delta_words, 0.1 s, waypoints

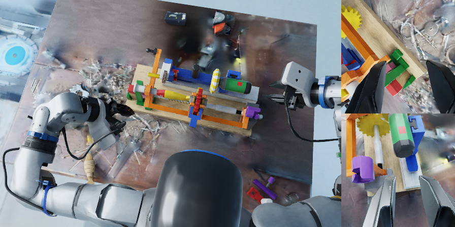R 240 700 285, -66 68 32, 37 -7 92, 26. L -114 753 236, 58 81 11, -74 58 -35, 43. Camera 859, 0 95 31, 100 0 0

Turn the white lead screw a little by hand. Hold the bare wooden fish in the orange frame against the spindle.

R right 14 down 36 near 15 tipnear 3 ccw 3 tipright 5 close 1 L left 5 down 6 near 5 tipnear 6 cw 3 tipleft 6 open 1
